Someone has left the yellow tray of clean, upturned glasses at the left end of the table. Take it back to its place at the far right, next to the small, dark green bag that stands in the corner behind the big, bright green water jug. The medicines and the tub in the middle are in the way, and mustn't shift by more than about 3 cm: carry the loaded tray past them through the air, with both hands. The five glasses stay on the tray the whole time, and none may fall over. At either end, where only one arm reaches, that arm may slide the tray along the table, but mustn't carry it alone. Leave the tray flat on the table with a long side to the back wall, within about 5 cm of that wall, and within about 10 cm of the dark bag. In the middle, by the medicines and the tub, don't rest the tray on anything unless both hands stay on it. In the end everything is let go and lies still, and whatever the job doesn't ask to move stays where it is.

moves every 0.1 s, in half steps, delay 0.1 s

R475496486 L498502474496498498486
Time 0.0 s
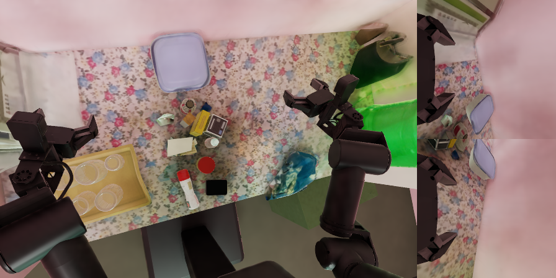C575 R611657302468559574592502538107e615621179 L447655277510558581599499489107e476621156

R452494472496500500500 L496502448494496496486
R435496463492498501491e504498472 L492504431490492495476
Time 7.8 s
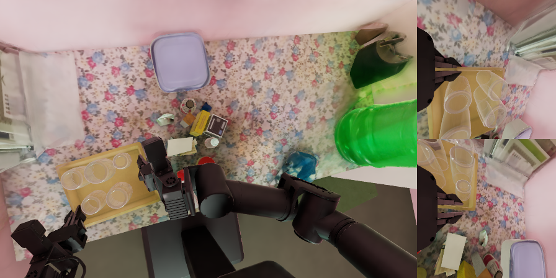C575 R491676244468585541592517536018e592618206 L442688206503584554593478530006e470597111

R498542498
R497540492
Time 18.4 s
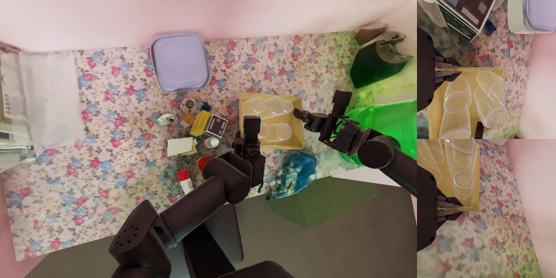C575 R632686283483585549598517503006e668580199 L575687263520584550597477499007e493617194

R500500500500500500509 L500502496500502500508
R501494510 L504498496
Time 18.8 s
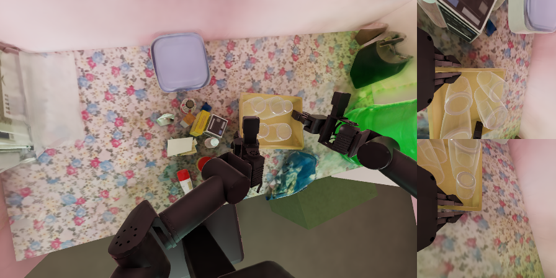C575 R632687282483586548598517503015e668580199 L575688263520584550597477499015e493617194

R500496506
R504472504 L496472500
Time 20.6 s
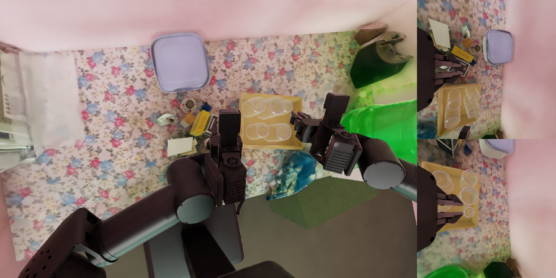C575 R610658275509583554600490499018e669577200 L543653264516580558598480501015e460611191

R426506476503500490500e450588492 L423496504506496502500
R426506476503500492500 L422496502506494502500e453486462
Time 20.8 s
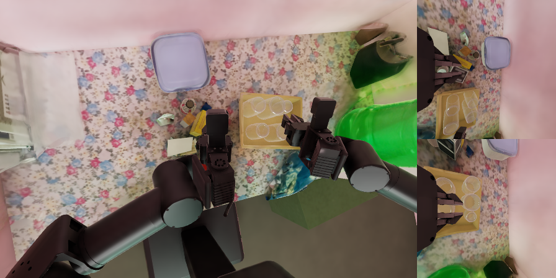C575 R603659273514582555599485498020e665586200 L536652265515579559598481502015e455610189

R428508476503500492500 L424496502504494502500e455486460
R426510476501500492500 L424500498504496502500
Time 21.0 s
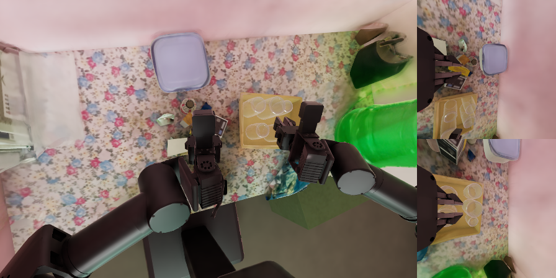C575 R597660270517581556598481497020e660593199 L529651265513578561598481503015e450608186

R430512476500500494500 L424500500
R433514481 L428500498504496502500
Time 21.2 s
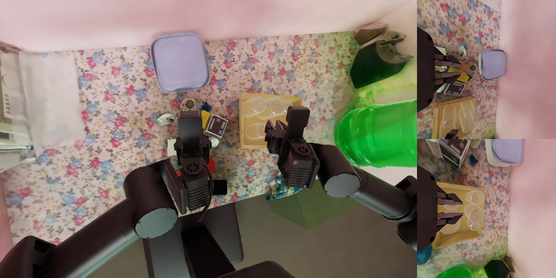C575 R590661268520580557597478497020e654599199 L522651265513577562598481503015e445606182

R445514483 L438500499
R457512486 L452502498
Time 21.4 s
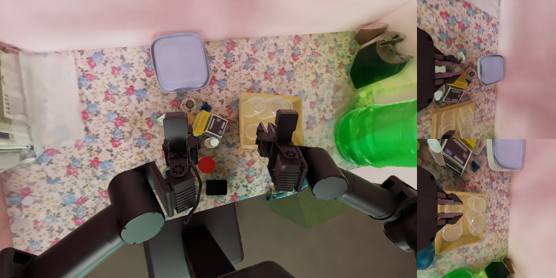C575 R584662266520580557597478497020e650603199 L515651265511576564598482504015e441603180

R475506492e473524488 L470500500
R478506494e473522484 L476500500502498500500
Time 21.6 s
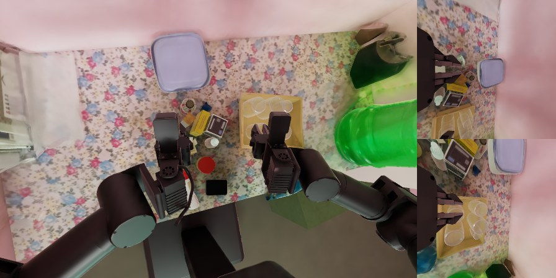C575 R581663265520580557597478497020e646606199 L511651265511576564598482504015e438601178

R480510494 L478500498
R481510492 L474502498
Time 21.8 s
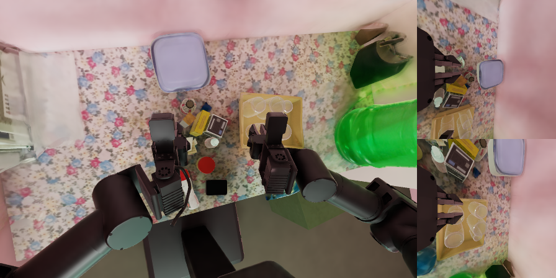C575 R579663265520580557597478497020e644608198 L509651265511576564598482504015e437600177

R483510493 L478500500
R484508495 L482500501
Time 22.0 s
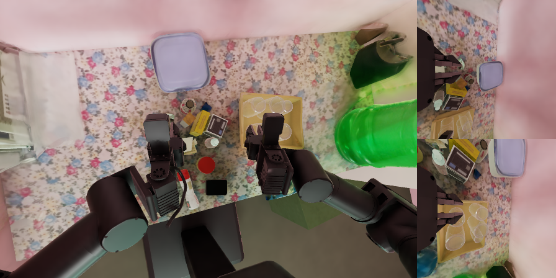C575 R577664265520580557597478497020e643609197 L507651265511576564598482504015e435598176

R484506495 L484498501e497500488
R486504497e477516484 L484498499500498500500e497500486
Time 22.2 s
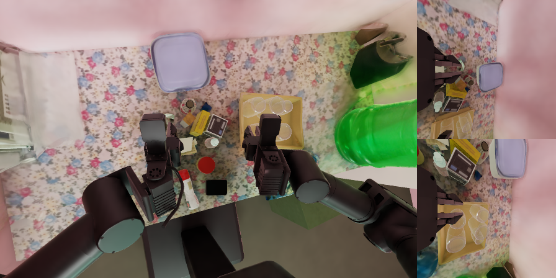C575 R576665264520580557597478497020e641610197 L505651265511576564598482504015e434598175

R484506497e476518480 L484500499
R491506493 L490502499
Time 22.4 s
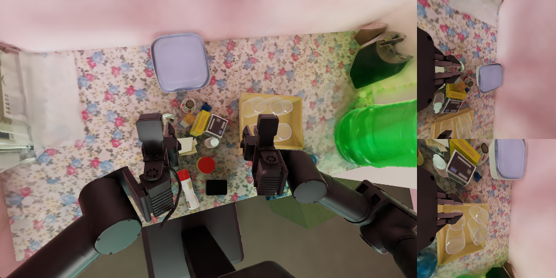C575 R574665264520580557597478497020e639611196 L504651265510576564598482505015e434598174

R496504496 L494500500
hold
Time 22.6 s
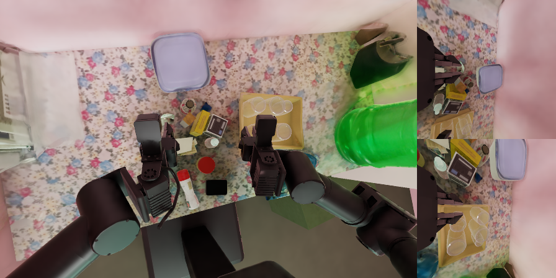C575 R574665264520580557597478497020e638612195 L503651265510576564598482505015e434597174

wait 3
R504528498
R506552500500498498500
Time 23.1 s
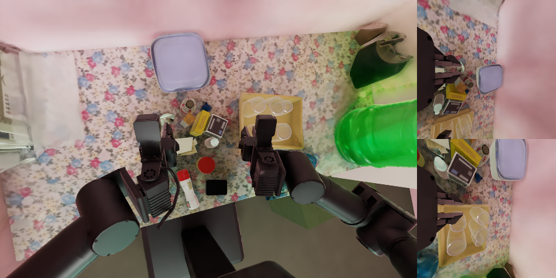C575 R574666264520580557598478497020e638612195 L503651265510576564598482505015e434597174

R508568495
R504570494e482512474
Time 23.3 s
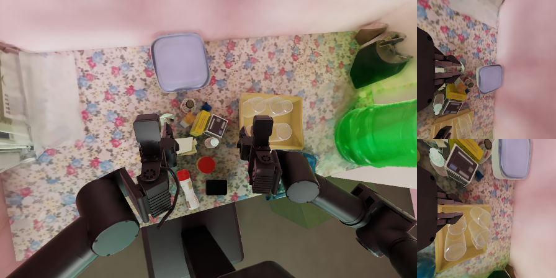C575 R575672265520579558597477498020e638613194 L503651265510576565598482505015e434597174

R504566494e480514472
R505560492
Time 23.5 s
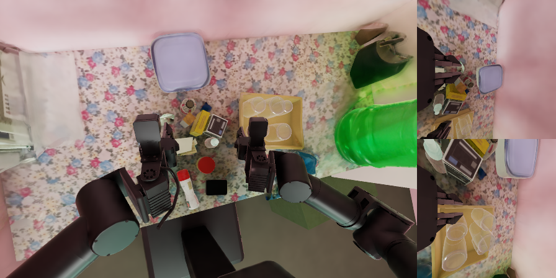C575 R575679265520579558597477498020e636614192 L503651265510576565598482505015e434597174

R504544496
R502536496
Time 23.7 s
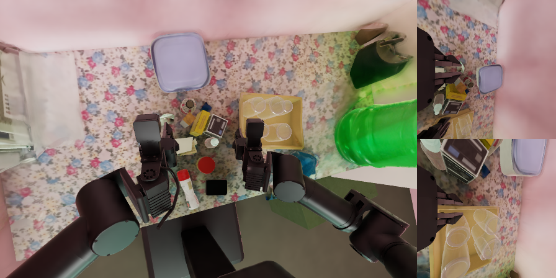C575 R575684264520579557597477498020e634615190 L503651265510576565598482505015e434597174

R500520496500498502480
R500506498500498500480
